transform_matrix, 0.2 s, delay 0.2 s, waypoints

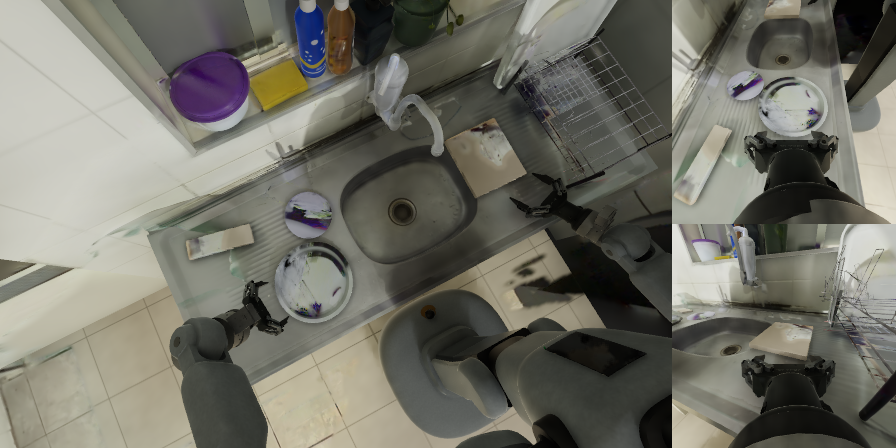R 398 -304 27, 88 28 -39, 31 -95 0, 102. L 426 466 66, 10 -47 -88, -99 -10 -5, 102. Camera 362 340 1076, 17 -10 -98, -46 -89 1
right matrix: 0.370 0.305 0.878 0.398 0.120 -0.952 0.281 -0.304 0.921 0.001 -0.389 0.027; gripper: 0.102
left matrix: 0.064 -0.993 0.095 0.426 -0.875 -0.102 -0.474 0.466 0.480 -0.053 -0.876 0.066; gripper: 0.102

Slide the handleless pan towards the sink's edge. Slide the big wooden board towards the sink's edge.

right matrix: 0.368 0.300 0.880 0.398 0.109 -0.954 0.280 -0.303 0.923 -0.007 -0.384 0.027
left matrix: 0.024 -0.999 0.040 0.429 -0.895 -0.039 -0.444 0.485 0.445 -0.025 -0.895 0.058
